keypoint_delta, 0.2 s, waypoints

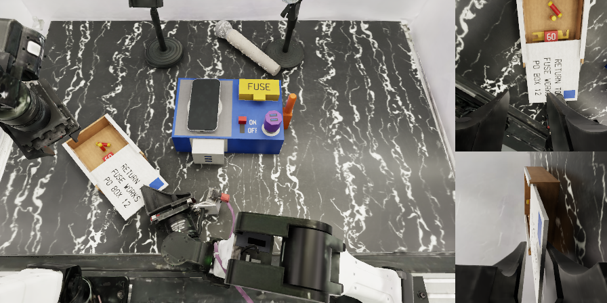R -172 673 215, -40 10 91, 8 99 -7, 20. L -305 507 256, -25 92 31, 78 0 62, 41. Camera 717, 0 91 42, 100 0 0

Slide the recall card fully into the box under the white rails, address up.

R500499499502472503503521500 L500500500496500497504500502
